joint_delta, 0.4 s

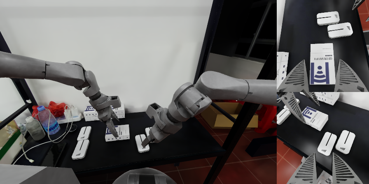R joints -9 -55 -85 -136 135 -44 -61, 133 -1 86, 27 32 -91, 66 -75 -7, 51. L joints -26 62 127 -112 -48 37 -40, 244 182 61, 10 -31 -95, -99 -16 -6, 104. Base. Camera -241 27 557, 89 4 -46, 5 -100 -1

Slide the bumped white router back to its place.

R718598213467555789487477 L473514500489502509476501 B500500500
